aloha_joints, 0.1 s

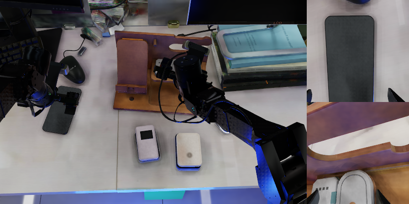R joints 27 114 78 6 14 36, 527 -102 97, 84 13 -53, -10 -92 -39, 65. L joints -7 110 86 -49 1 5, 424 247 69, 26 -5 -97, -21 -98 0, 87. Camera -14 -13 854, 49 -2 -87, -3 -100 1
[-0.116, 1.914, 1.506, -0.863, 0.021, 0.080, 0.99, 0.466, 1.992, 1.355, 0.097, 0.246, 0.621, 0.74]

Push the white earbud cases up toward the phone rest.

[-0.116, 1.914, 1.506, -0.863, 0.021, 0.080, 1.00, 0.457, 1.967, 1.348, 0.080, 0.231, 0.615, 0.75]
